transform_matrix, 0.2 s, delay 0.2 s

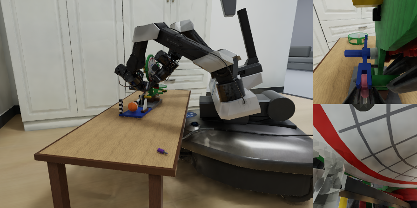R 346 -18 414, 71 -6 -70, -10 -99 -3, 11. L 381 -15 392, -7 -86 -50, -100 9 -1, 12. Camera 76 1048 600, 21 -95 -25, -98 -21 0
right matrix: 0.697 -0.105 0.710 0.346 -0.092 -0.994 -0.056 -0.018 0.711 -0.026 -0.702 0.414; gripper: 0.011
left matrix: -0.048 -0.996 -0.071 0.381 -0.501 0.085 -0.861 -0.015 0.864 -0.005 -0.503 0.392; gripper: 0.012

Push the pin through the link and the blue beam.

right matrix: 0.696 -0.107 0.710 0.344 -0.095 -0.994 -0.056 -0.017 0.712 -0.028 -0.702 0.416; gripper: 0.000
left matrix: -0.045 -0.998 -0.055 0.382 -0.504 0.070 -0.861 -0.014 0.862 -0.011 -0.506 0.392; gripper: 0.000
